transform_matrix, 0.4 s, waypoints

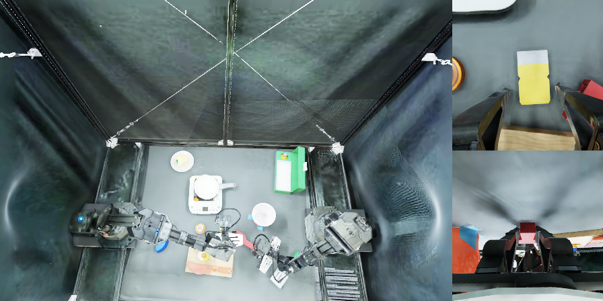R -79 -134 12, 37 64 -67, -86 52 1, 22. L -24 -1 12, 47 5 -88, 7 -100 -2, 52. Camera -206 16 1263, 43 -2 -90, 2 -100 3
right matrix: -0.358 -0.856 0.373 -0.079 -0.573 0.516 0.637 -0.134 -0.738 0.014 -0.675 0.012; gripper: 0.022
left matrix: 0.879 0.071 0.471 -0.024 0.051 -0.997 0.054 -0.001 0.473 -0.024 -0.881 0.012; gripper: 0.052

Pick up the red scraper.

right matrix: -0.357 -0.855 0.375 -0.079 -0.568 0.518 0.640 -0.134 -0.742 0.016 -0.671 0.012; gripper: 0.000
left matrix: 0.987 0.068 0.147 0.000 0.067 -0.998 0.016 0.000 0.147 -0.006 -0.989 0.042
